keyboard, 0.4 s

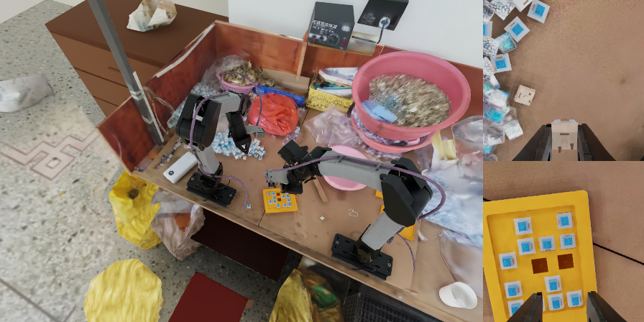R 161 841 421, -27 96 7, 3 -7 100, 25. L 18 840 598, 26 93 -27, 25 -33 -91, 14. Camera 928, 0 84 54, 100 0 0

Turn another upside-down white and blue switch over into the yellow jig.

R> d25 r36 s6 i2 e5 j15 L> d38 r32 s34 k12 q9 l8 x7
